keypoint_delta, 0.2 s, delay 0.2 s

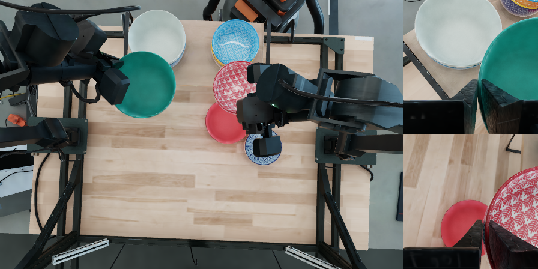R 88 512 61, -54 84 1, -9 -7 99, 5. L -192 482 171, 45 83 33, 73 -13 -67, 4. Camera 799, -1 100 2, 100 1 0

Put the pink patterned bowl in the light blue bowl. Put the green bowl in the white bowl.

R498486533498500509501501500 L504487529487501516490500506
